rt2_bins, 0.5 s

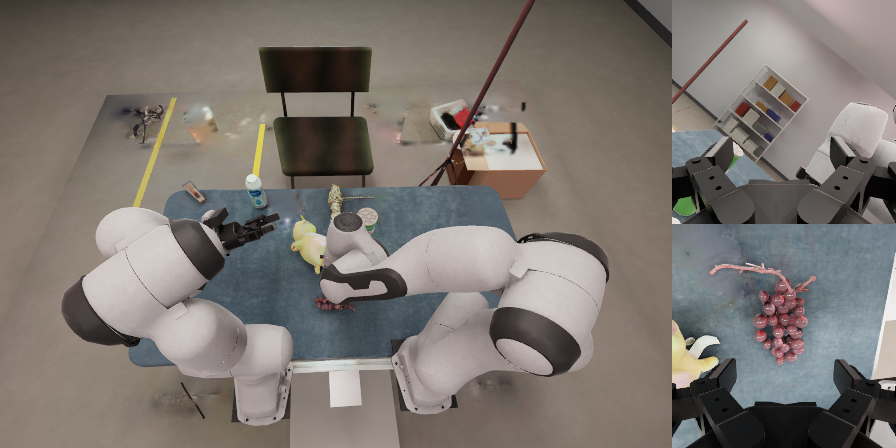R 211 20 139, -13 12 -98, -99 6 13, 85. L 348 178 320, 20 -96 20, -76 -3 64, 85. Camera -134 31 1109, 51 -3 -86, -5 -100 0

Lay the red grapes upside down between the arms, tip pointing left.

0 129 126 133 128 128 128 0 128 128 128 128 128 128 0
